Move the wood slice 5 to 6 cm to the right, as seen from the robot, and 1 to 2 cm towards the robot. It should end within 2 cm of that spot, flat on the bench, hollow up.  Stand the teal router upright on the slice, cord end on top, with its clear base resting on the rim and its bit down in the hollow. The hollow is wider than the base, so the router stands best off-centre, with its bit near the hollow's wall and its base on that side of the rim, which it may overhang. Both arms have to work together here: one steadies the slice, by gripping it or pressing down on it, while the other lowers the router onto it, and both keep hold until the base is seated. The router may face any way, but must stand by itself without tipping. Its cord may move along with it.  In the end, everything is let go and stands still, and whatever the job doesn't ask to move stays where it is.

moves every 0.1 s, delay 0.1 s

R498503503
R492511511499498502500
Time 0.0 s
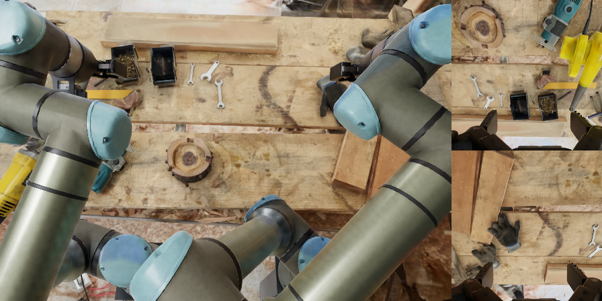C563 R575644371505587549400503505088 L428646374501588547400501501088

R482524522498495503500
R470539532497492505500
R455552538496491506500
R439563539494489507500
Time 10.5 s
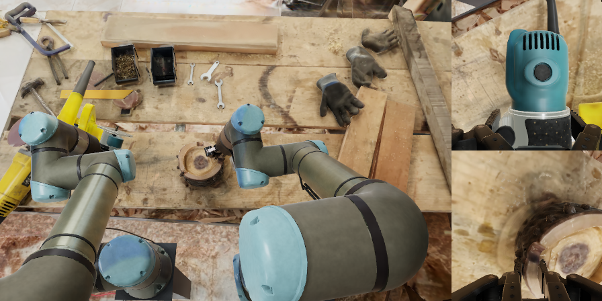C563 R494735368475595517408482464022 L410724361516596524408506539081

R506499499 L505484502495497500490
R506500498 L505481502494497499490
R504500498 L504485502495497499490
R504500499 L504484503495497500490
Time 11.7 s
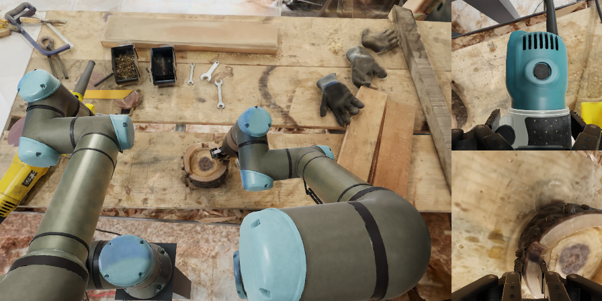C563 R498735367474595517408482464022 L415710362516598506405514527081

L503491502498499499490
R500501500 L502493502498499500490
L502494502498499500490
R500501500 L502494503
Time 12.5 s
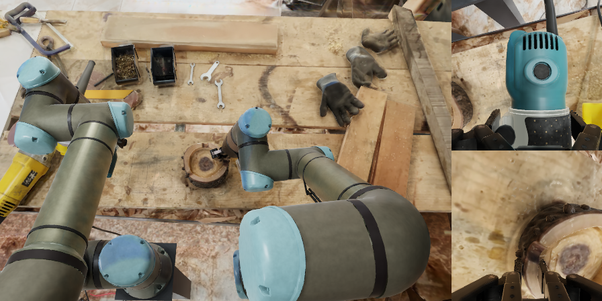C563 R498736367474595518408482464022 L416706362517599501404517523081

L502495502
L502495502
L501496502
L501496502499499500490
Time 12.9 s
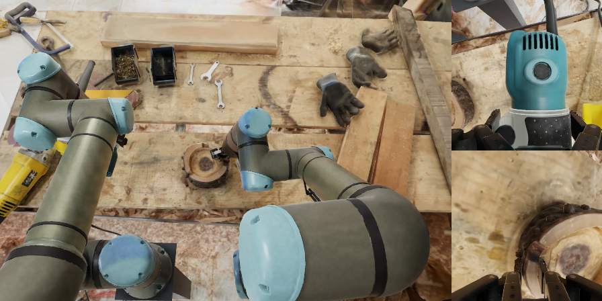C563 R498736367474595518408482464022 L416705363517598499404517522081

R500501500 L501496501
L501496501
L502496502
L502495502499500500490
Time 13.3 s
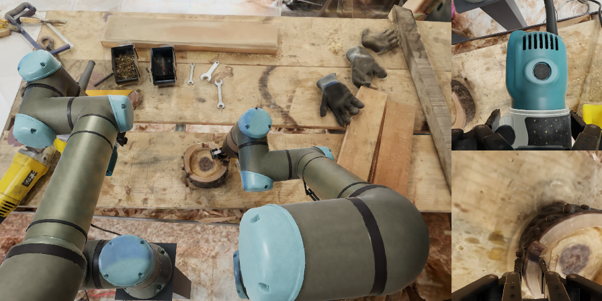C563 R498736367474595518408482464022 L417704363517598498404517521081

L502495502
L501496501
R500501500 L501496502500499500490
L501497502
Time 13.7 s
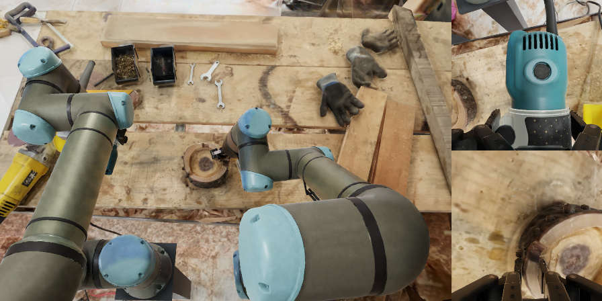C563 R498736367474595518408482464022 L417703363517598496404518521081

L501497502
hold
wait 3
L502504502499501501490
L503510503498502502490
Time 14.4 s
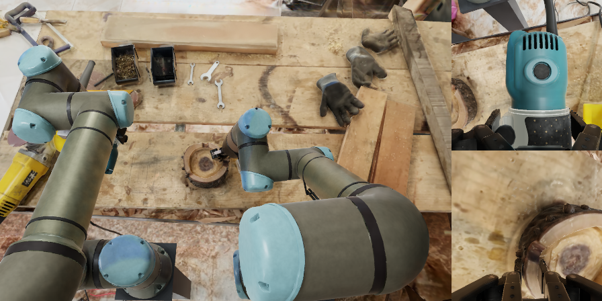C563 R498737367474595518408482464022 L417703363517598496404518520081

L504515505497503504490
L503517504497502504490
L504517504497502504490
L503516503498502503490
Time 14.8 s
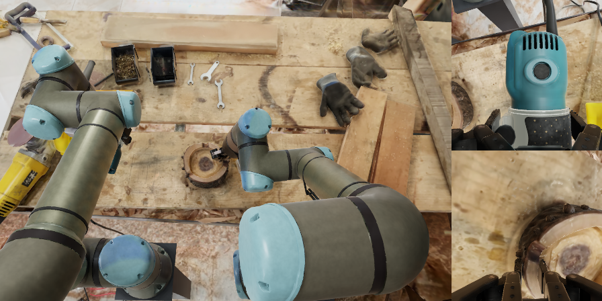C563 R498737367474595518408482464022 L419707365513599493404515522081

L503516504498502504490
L502516503498502504490
L502517503497502504490
L502517502497503504490
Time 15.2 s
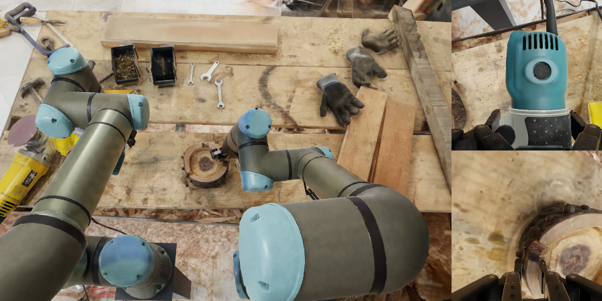C563 R498737367474595518408482464022 L420712366509599490404511524081

L502518503497503504490
L502516502497502504490
L501516502497502504490
L501516501497502504490
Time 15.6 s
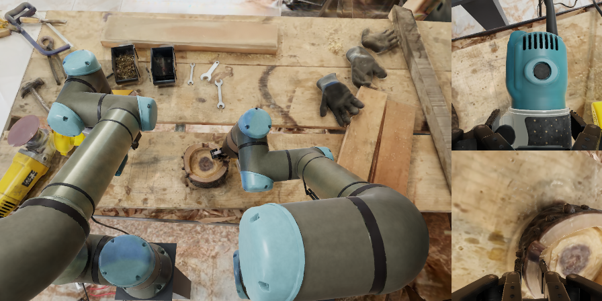C563 R498737367474595518408482464022 L421718367504599486404508527081

L501518501498503504490
L501518501498502504490
L501518501497502504490
L500517501497502504490
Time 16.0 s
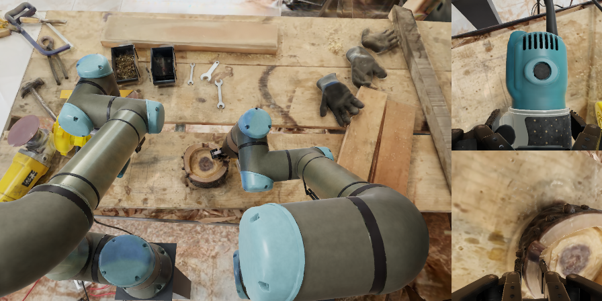C563 R498737367474595518408482464022 L421724368499599484405504529081

L500516501498502503490
L500517501499502503490
L500518500
L499517499498501502490
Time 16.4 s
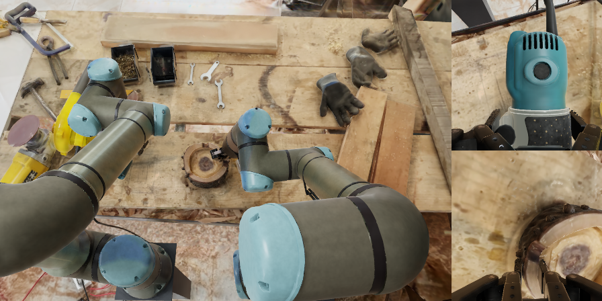C563 R498737367474595518408482464022 L422729369495598481405501532081

L499515499
L499514500
L500512500500501501490
L499511499
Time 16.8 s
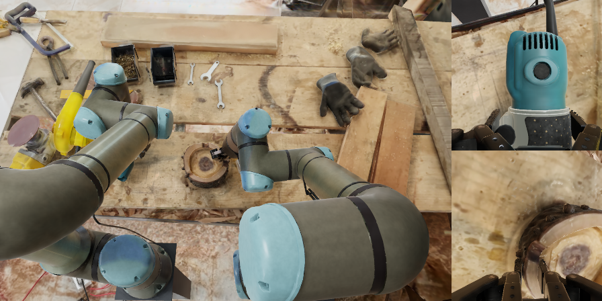C563 R498737367474595518408482464022 L422734369494598480405500532081

L499510499
L499510499
L499509499
L499509498
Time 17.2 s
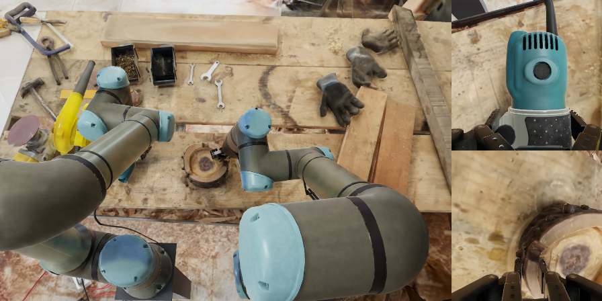C563 R498737367474595518408482464022 L422737369493598480406500533081

L499508499
L499506499
L499505499
L499505499
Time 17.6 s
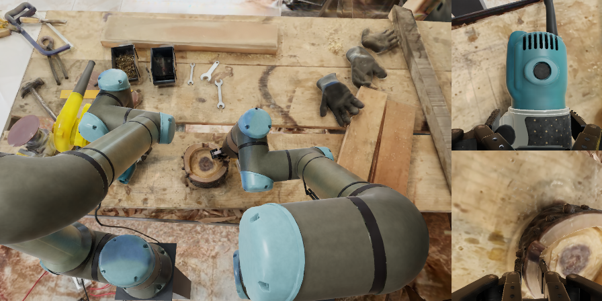C563 R498737367474595518408482464022 L422740369493598480406500533081

L499506499
L499505499
L499505498
L499505499
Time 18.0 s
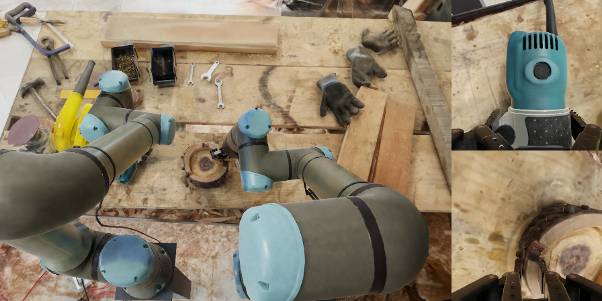C563 R498737367474595518408482464022 L422741369493598480406500533081

L499504499
L499503499
L500500500
L500500500
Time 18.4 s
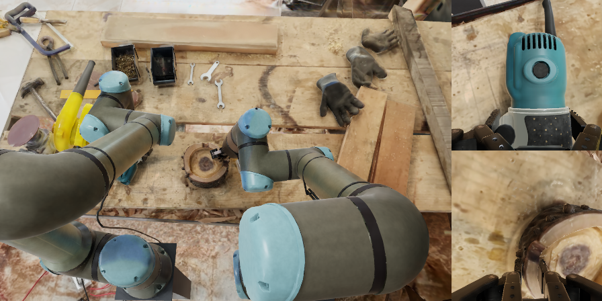C563 R498737367474595518408482464022 L422741369493598481406500533081

L500498499
hold
hold
hold
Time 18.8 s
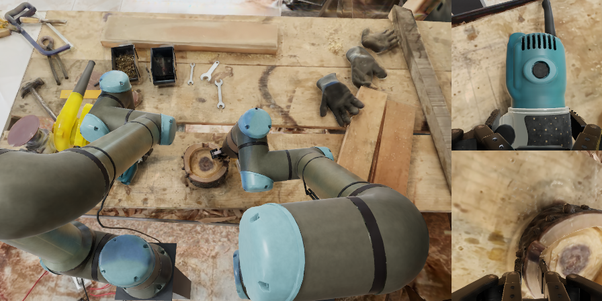C563 R498737367474595518408482464022 L422741369493598480406500533081

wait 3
L500500500500500500514
L500500500500500500507
L500500500500500500507
hold
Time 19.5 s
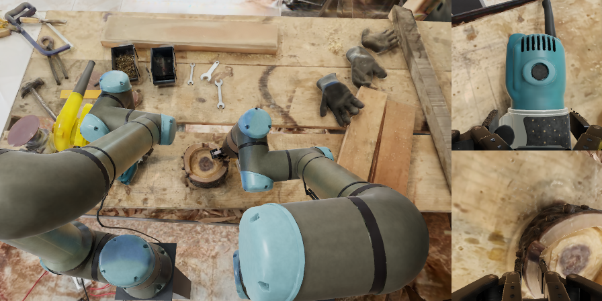C563 R498737367474595518408482464022 L422741369493598480406500533087

hold
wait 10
L500499500508500497500
L500498501515500495500
L500496501520500494500
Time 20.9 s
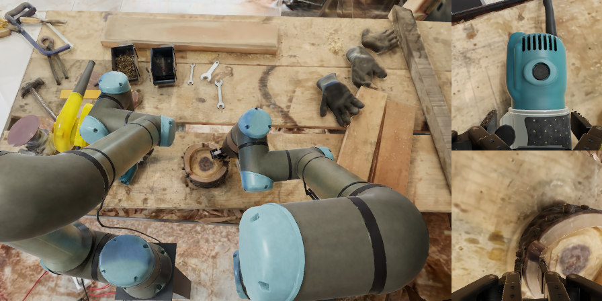C563 R498737367474595518408482464022 L422741369495599485406500533088

L500497502520500494500
L500497502520500494500
L499498501520500494500
L500498501520500494500
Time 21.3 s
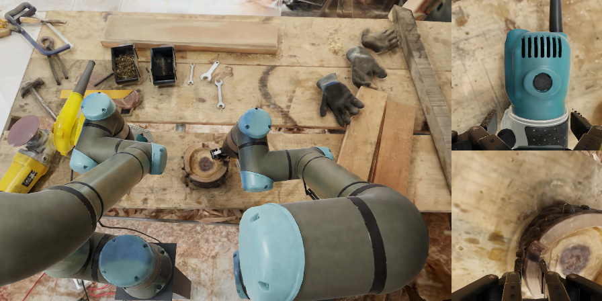C563 R498737367474595518408482464022 L422740370502599511406499533088

L499498500520500494500
L500499500520500494500
L499499500520499494500
L499501499513499496500
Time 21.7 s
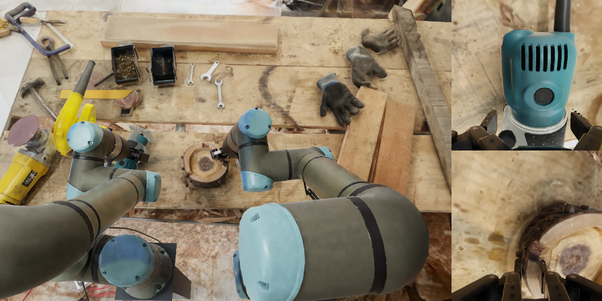C563 R498737367474595518408482464022 L423739370510593536405497532088

L499501499505500499500
hold
hold
hold
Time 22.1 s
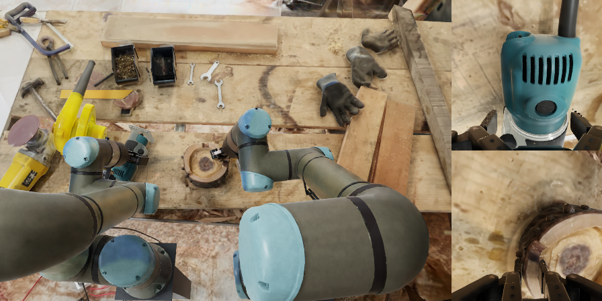C563 R498737367474595518408482464022 L422739370511590543405497532088

hold
L500501501
L500502502
L500503502
L500503502
L500503501
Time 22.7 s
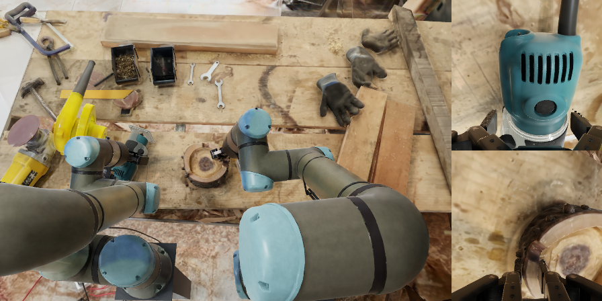C563 R498737367474595518408482464022 L422740371511590543405497532088

L500503501
L500503501
L500503501
L501503501
